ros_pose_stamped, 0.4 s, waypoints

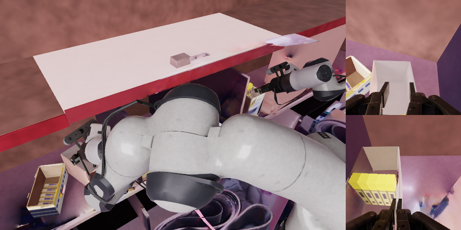R 562 -305 173, 77 -4 -63, -5 -100 1, 4. L 713 559 159, 78 3 -62, 16 -98 15, 36. Camera -31 690 875, 62 -47 -63, -61 -80 0
right_pose: {position: {x: 0.5624, y: -0.3053, z: 0.1732}, orientation: {x: 0.904, y: -0.023, z: 0.427, w: 0.014}}
right_gripper: {position: 0.0043}
left_pose: {position: {x: 0.7132, y: 0.5591, z: 0.1585}, orientation: {x: 0.894, y: 0.103, z: 0.435, w: 0.033}}
left_gripper: {position: 0.0363}

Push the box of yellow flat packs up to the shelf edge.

right_gripper: {position: 0.0000}
left_pose: {position: {x: 0.7501, y: 0.5729, z: 0.1627}, orientation: {x: 0.889, y: 0.082, z: 0.450, w: 0.030}}
